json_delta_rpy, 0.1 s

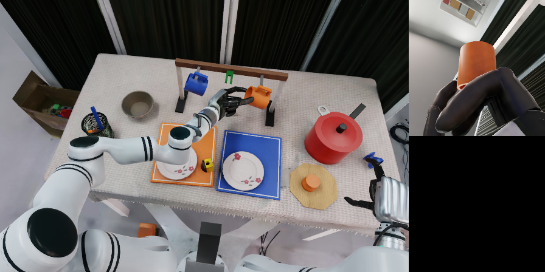R 290 -376 156, 58 61 -55, 80 -28 53, 104, tips -32 71 138, -36 164 134, -37 79 86, -44 88 62, -63 86 55. L 518 -63 171, 37 -88 29, 85 19 -50, 56, tips 7 86 125, 25 133 144, 24 83 82, 40 84 70, 57 81 61. Camera 5 1 834, 47 7 -88, 15 -99 0

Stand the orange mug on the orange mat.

{"left": {"position": {"x": -2.5, "y": 0.5, "z": 0.0}, "rotation": {"roll": 0.3, "pitch": -0.2, "yaw": -0.2}, "grip": 0.11}}
